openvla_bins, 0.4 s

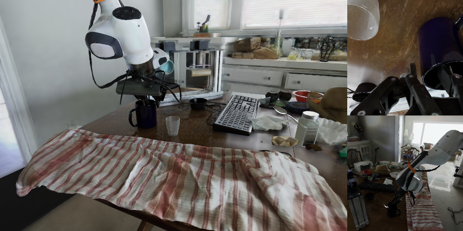R -81 -44 761, 11 63 77, -98 -7 19, 34. Camera 343, -2 -92 -38

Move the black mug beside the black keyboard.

128 128 128 128 128 128 61
